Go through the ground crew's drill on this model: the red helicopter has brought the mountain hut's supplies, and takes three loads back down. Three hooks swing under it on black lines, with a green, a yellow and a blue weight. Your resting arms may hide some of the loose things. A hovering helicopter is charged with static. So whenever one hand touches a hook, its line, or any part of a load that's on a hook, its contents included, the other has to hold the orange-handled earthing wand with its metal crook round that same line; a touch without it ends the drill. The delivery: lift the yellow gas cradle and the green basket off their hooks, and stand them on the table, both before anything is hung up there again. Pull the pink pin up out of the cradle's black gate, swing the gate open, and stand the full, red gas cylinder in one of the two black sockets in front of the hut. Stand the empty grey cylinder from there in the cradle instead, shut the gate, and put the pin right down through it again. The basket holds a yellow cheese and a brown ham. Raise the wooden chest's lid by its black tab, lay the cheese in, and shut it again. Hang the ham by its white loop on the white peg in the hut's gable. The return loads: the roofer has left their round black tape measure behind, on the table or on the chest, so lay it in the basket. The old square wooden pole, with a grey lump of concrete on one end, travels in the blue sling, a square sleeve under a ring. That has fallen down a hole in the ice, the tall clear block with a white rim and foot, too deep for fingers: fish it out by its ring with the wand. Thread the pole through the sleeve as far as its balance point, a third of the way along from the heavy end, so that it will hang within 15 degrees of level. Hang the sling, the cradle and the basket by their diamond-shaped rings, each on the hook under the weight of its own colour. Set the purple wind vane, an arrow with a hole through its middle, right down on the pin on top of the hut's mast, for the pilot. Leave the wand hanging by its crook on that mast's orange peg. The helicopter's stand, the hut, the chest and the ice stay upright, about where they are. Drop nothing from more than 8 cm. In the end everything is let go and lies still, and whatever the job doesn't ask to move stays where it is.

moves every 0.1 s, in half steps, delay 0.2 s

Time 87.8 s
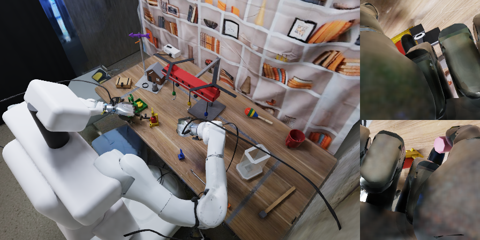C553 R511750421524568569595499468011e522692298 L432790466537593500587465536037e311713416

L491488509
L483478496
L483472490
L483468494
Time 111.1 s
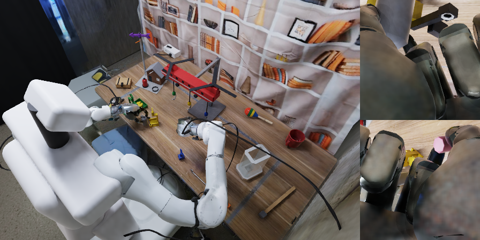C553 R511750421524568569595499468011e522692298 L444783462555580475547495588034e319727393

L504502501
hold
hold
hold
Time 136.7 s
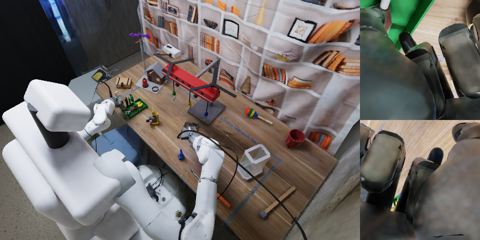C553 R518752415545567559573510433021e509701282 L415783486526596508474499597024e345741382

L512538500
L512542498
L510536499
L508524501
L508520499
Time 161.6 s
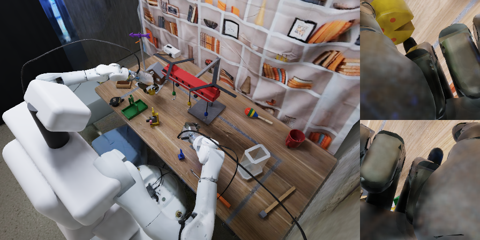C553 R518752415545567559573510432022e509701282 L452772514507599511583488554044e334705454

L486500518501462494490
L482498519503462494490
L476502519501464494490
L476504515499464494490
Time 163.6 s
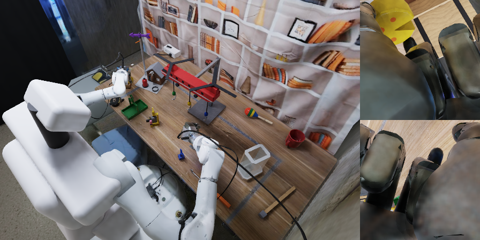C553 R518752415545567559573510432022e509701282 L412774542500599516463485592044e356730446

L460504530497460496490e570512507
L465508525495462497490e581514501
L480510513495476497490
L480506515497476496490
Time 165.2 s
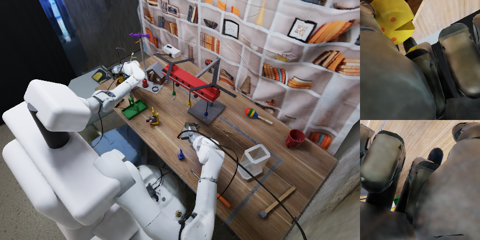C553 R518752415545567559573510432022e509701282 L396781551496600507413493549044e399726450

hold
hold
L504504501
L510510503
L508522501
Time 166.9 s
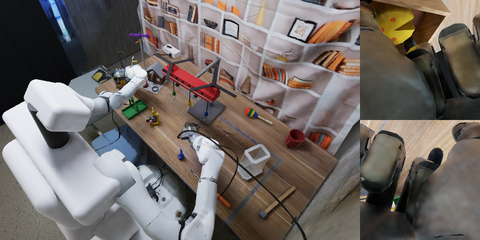C553 R518752415545567559573510432022e509701282 L397790552495600507413493548048e410722448

hold
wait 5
L500480500
L500460500
L499448504
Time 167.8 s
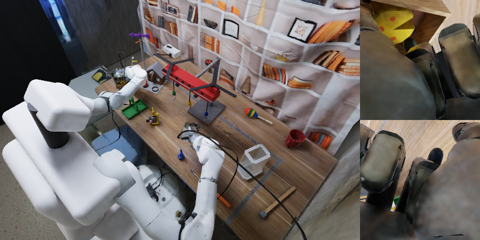C553 R518752415545567559573510432022e509701282 L398789551496600506412493548048e409723447

L499448504
L500438502510504497500e503524465
L502426502517508492500e502540443
L499424504520510483500
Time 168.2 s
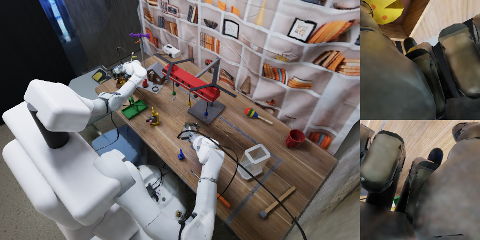C553 R518752415545567559573510432022e509701282 L398777553496599510414491550048e407726444

L490416516524512483500
L493420539524516483491
L498432559520518481491e475508506
L500462561510516484500e485496520
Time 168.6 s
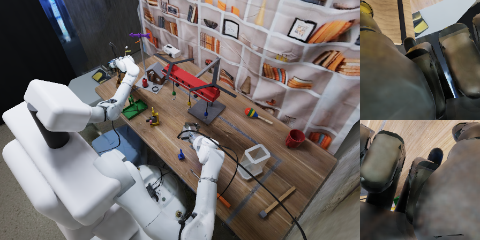C553 R518752415545567559573510432022e509701282 L399762556511597523418496557046e405732438

L501488548502512488500
L503500540499510490500
L503500534499508492500
L499498520499504496500
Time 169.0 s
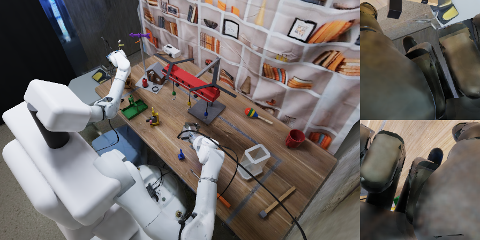C553 R518752415545567559573510432022e509701282 L400759566523594525424501565041e401732440

L501504510497504496500
L507510507497504494500
L507512507497504494500
L505510507497504496500
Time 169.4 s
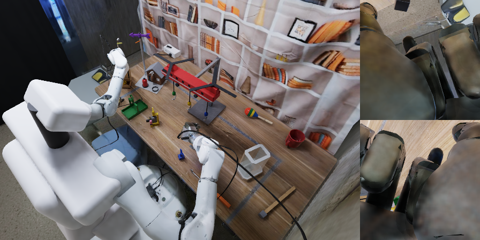C553 R518752415545567559573510432022e509701282 L401760569528593523427505568041e400731443

L505508507497504496500
L505508507497504494500
L503506506
L499502504
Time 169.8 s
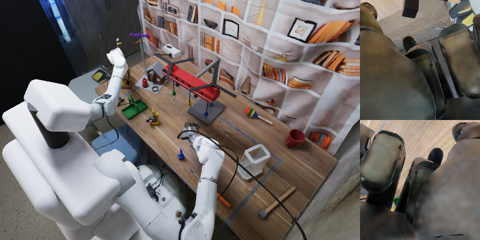C553 R518752415545567559573510432022e509701282 L403762570532593520429509570041e399730444

hold
hold
hold
hold
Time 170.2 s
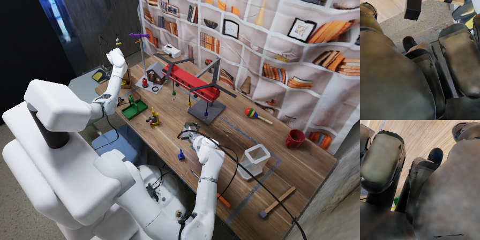C553 R518752415545567559573510432022e509701282 L403763570532593520429510570041e399730444

L500508498
L501518494
L502528488
L502530488
L500524484
L497520480
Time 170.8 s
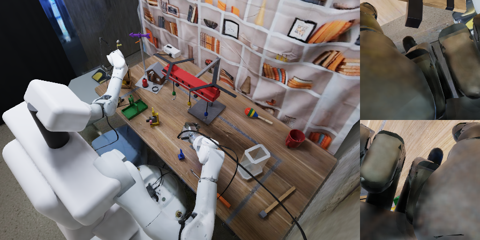C553 R518752415545567559573510432022e509701282 L403766569532593520429509570041e399732442

L497504464
L497488452
L499488446
L500494443
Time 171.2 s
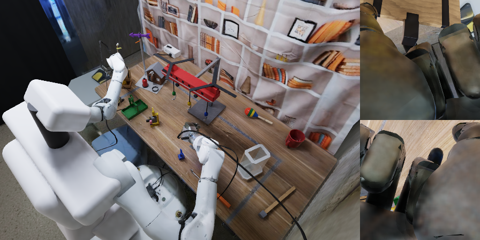C553 R518752415545567559573510432022e509701282 L403767563532593520429510570041e398735437

L500504441
L500508441
L498516442
L498522444
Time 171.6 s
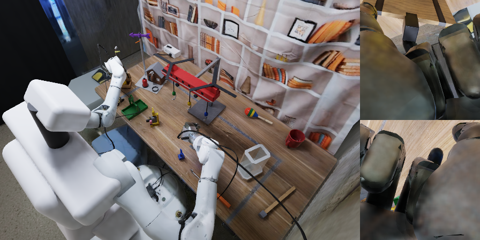C553 R518752415545567559573510432022e509701282 L402766553532593520429509570041e397739428

L499532448
L497536452
L498544458e469518462
L499550464e465516468
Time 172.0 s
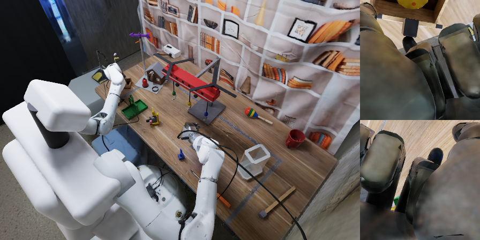C553 R518752415545567559573510432022e509701282 L402772542533592520429510570041e393743419

L496540474
L498530482
L500526488
L500526488e481506493
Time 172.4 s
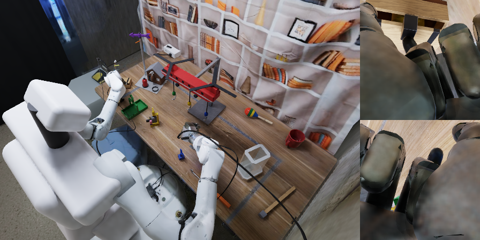C553 R518752415545567559573510432022e509701282 L402779538532593520429509570041e389745414

L500502488e476504503
L499474492
L503456492
L503456490
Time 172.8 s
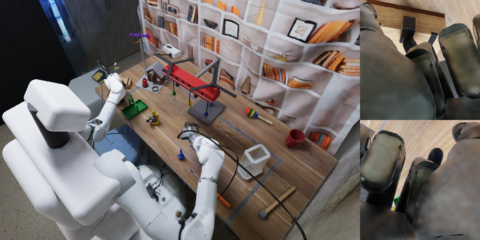C553 R518752415545567559573510432022e509701282 L401779536532593519429510570041e387746413

L503472494
L504488497
L502498498
hold
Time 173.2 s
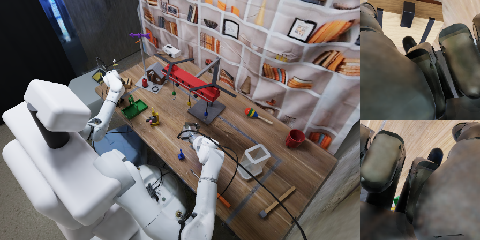C553 R518752415545567559573510432022e509701282 L402774535532593520429509570041e387746414

hold
hold
L499500494505512509540
L496500488511524519540
L491502481511530523518
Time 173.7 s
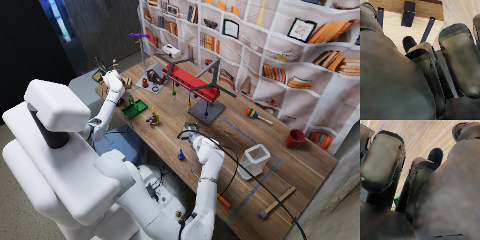C553 R518752415545567559573510432022e509701282 L402773535531593520431507572059e384746412

L489504479511530523500
L487504480511530523500
L487504478511530525500
L487502476511528525500
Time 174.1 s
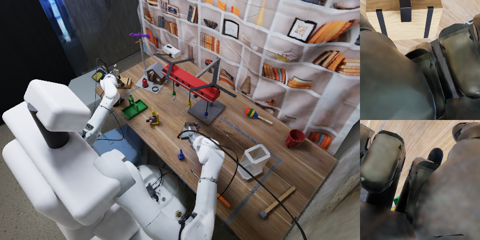C553 R518752415545567559573510432022e509701282 L400773532520595524451489586077e370748405

L489504475509528523500
L489504475509530523500
L484504474511530523500
L482504472509530523500
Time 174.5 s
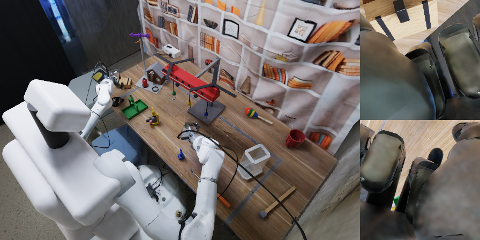C553 R518752415545567559573510432022e509701282 L399772528510595529473475593077e355746399

L482506472509530523500
L480502474511530523500
L480506472509530521500
L480506472509530521500
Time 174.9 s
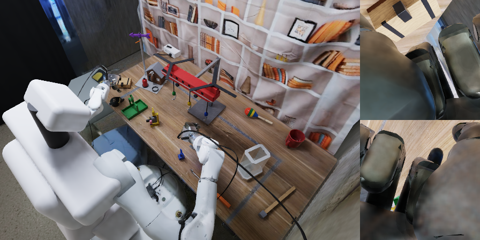C553 R518752415545567559573510432022e509701282 L397772523503594535498466594077e340740394

L478504473509530523500
L480506472509532523500
L480506472509532521500
L478508473509530521500
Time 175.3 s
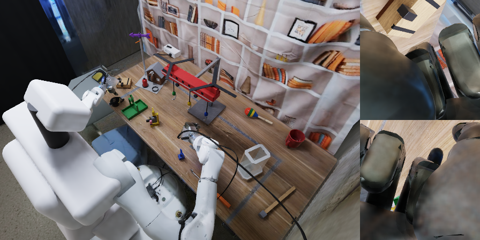C553 R518752415545567559573510432022e509701282 L395773518499591540521461590077e328733391

L478506473509530521500
L480508474509532521500
L478508475509532521500
L476512475509530519500
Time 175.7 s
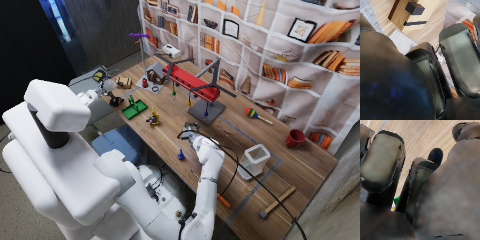C553 R518752415545567559573510432022e509701282 L393773513497588548546459579077e316723390

L477512477511530519500
L479514477511532521500
L479514477509532521500e462444519
L481512478509530519500
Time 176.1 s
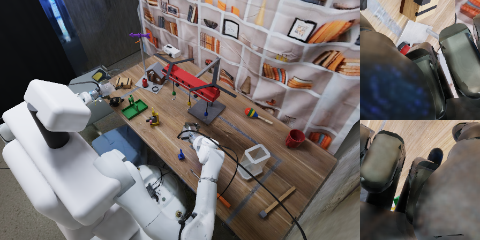C553 R518752415545567559573510432022e509701282 L391774508498583555567460562077e308713391

L481512480511532519500
L481514482511532519500
L480514485509530519500
L484514486511530519500
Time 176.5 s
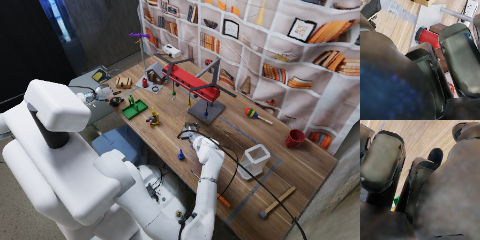C553 R518752415545567559573510432022e509701282 L388776504502578562586467539077e302703396

L486514488511532519500
L486514488510532517500
L486512490510532517500
L489516491510530517500
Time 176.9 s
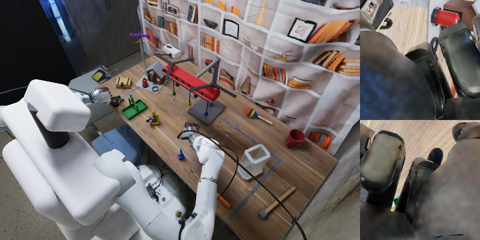C553 R518752415545567559573510432022e509701282 L387778501508574567595474518077e300698401

L491516495512532516500
L492514497512532516500
L492514501512530516500
L494514503512530516500
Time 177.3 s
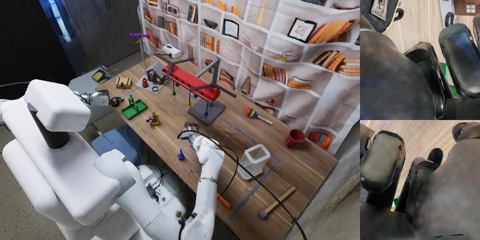C553 R518752415545567559573510432022e509701282 L386781499517569571599486490077e299693408

L497514505512530514500
L497512506510526513500
L499510506510522511500
L501504506505512505500
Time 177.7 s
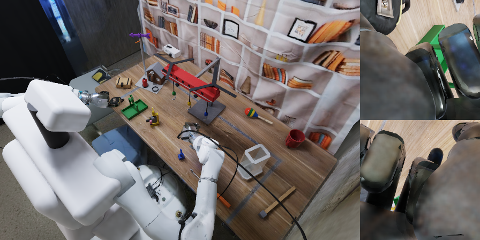C553 R518752415545567559573510432022e509701282 L386783499524565572596497471077e300691414

L499502504
hold
hold
hold
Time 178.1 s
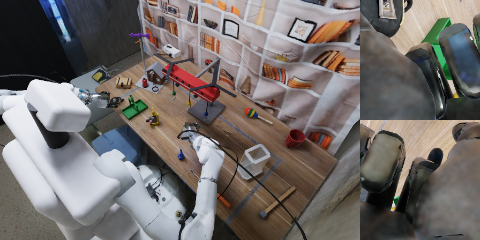C553 R518752415545567559573510432022e509701282 L386784500526564572594499466077e301691417

hold
L506514515
L512528531
L513528533
L512524527
L509520521
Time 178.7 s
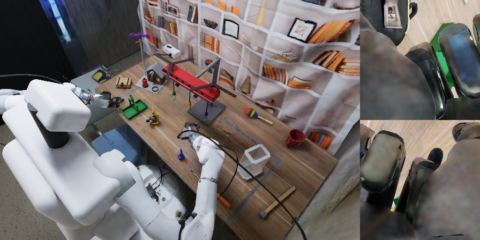C553 R518752415545567559573510432022e509701282 L387788504526565572594500466077e303694421

L508514517
L505508509500500500466
L503502504500500500466
L500500500500500500487
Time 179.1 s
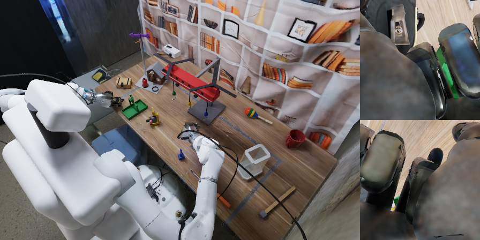C553 R518752415545567559573510432022e509701282 L389791508526565572594500466062e306696424

L500500500500500500487
L500500500500500500487
L500484500
L500468500
L502456502
L501454504
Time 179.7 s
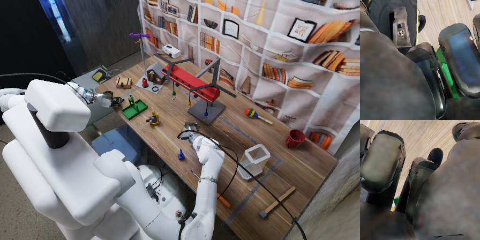C553 R518752415545567559573510432022e509701282 L389789507526565571594500466062e305695424

L500470502
L500486502
L500496502
hold
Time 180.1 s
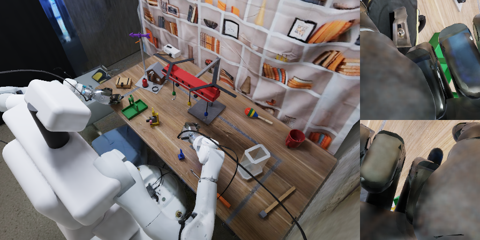C553 R518752415545567559573510432022e509701282 L389783507526565571594500466062e304692423

L500496502
L500496502
L500496502
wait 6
L502476488500506502490
L504454473499510506490
L516460453499514506490
L524476438499516506490
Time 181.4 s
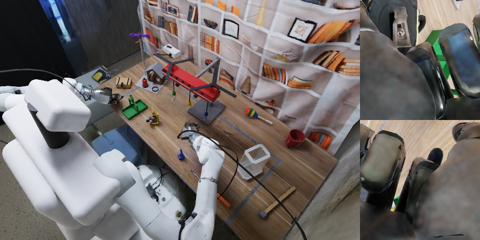C553 R518752415545567559573510432022e509701282 L389779505527566570593501463062e302690422

L522492440499514504490
L531500445498514502490
L541508446498514502490
L542510450498512502490
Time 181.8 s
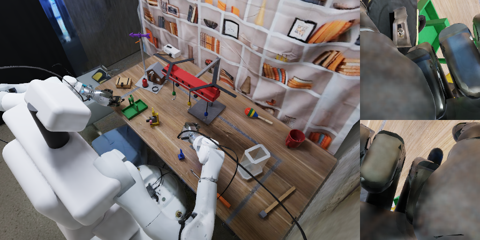C553 R518752415545567559573510432022e509701282 L394776494532567567589503455062e301685420

L547516459498514498490
L551520471497514496490
L548518479499512496490
L534512485500510498490
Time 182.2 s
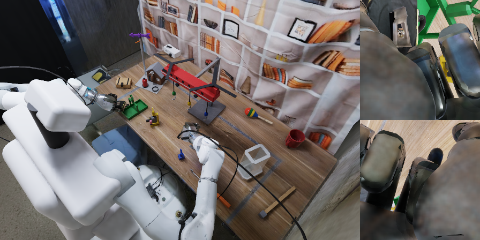C553 R518752415545567559573510432022e509701282 L404778486539567563584502446062e302686423

L528510496500508498490
L527508504501506496490
L523506505501506496490
L519506503
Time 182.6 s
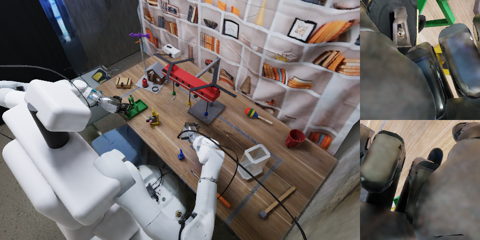C553 R518752415545567559573510432022e509701282 L410780485543566562581500442062e305688428

L517504504500504498490
L515504504
L515504504500504498490
L515504504
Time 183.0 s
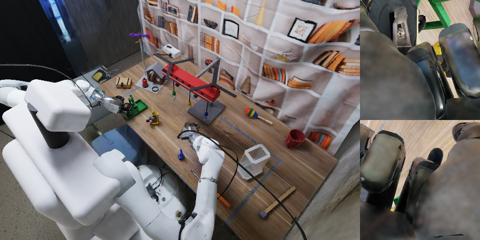C553 R518752415545567559573510432022e509701282 L413781486546565560580499440062e307689431

L510504503500504498490
L504502501
hold
hold
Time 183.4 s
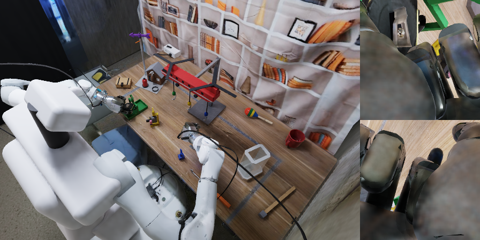C553 R518752415545567559573510432022e509701282 L415781486548565559579498438062e308690433

hold
L507504507498502500490
L516506514496504499490
L519508518
L517510518
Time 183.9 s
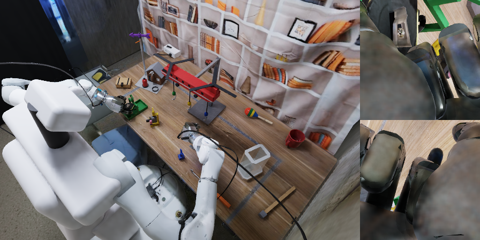C553 R518752415545567559573510432022e509701282 L417782487549565557578497437062e310690435

L512510513
L507512507e506520499
L503514504e501522494
L500516500
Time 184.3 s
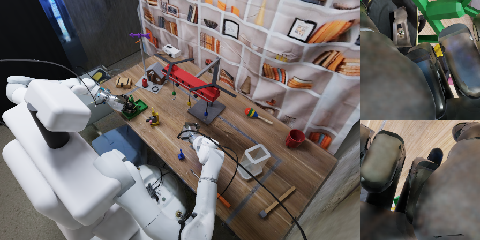C553 R518752415545567559573510432022e509701282 L419784490550565557577497437062e313691438

L500510500
L500510500
L500512502
L498508500500500500514
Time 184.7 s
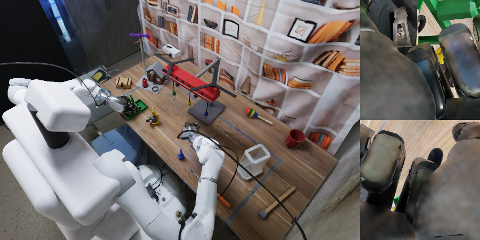C553 R518752415545567559573510432022e509701282 L419786490550565557577496437062e313694438

L498504500500500500513e499510494
L500502500502500500507e499510494
hold
hold
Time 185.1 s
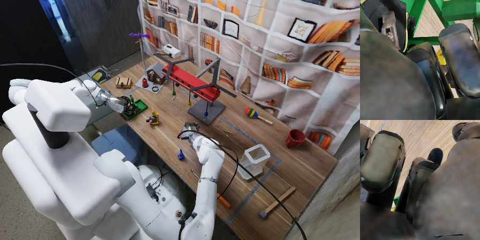C553 R518752415545567559573510432022e509701282 L419787490550565558577496437068e313695437

hold
hold
hold
hold
hold
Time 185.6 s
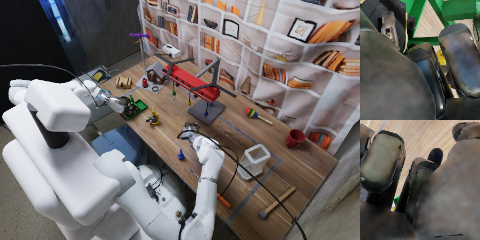C553 R518752415545567559573510432022e507702281 L419787490550565558577496437068e312695436

R516510486505516505509 L493484495
R530520470509532509509 L486466488
R534532455507538509500 L479460483
R528534452508536511500 L473466478
R528530454508536511500e427542455 L468476472
R530528453508536511500e426542462 L465484468
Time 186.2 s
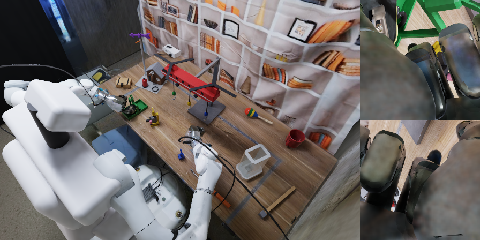C553 R526756409555566552554519418030e498705273 L416780487550565558578497437068e309692432

R525522460508532511500 L499482462498502500466
R524518466507528509500 L534476457496502501466e497480505
R522516471507524507500 L557470456496504499490e504482514
R522514471505524507500 L556476450496506499500
